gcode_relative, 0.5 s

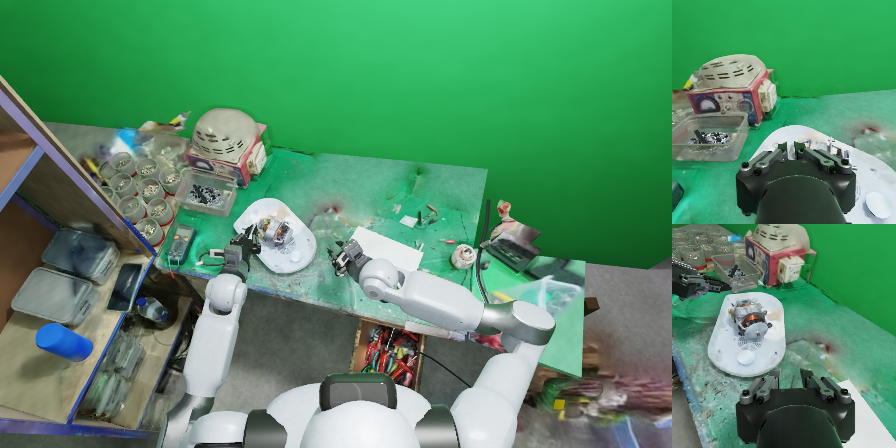R 551 12 127, 64 35 -68, 60 -78 17, 30. L 627 256 125, 89 -13 -44, -16 -99 -4, 11. Camera 3 36 1282, 48 -3 -88, -3 -100 1

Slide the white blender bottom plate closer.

T1 G91 G1 X41.8 Y29.3 Z-9.6 A-4.4 B1.6 C8.7 S29.8
T2 G91 G1 X62.6 Y-3.1 Z-9.1 A1.0 B5.6 C-0.8 S10.1
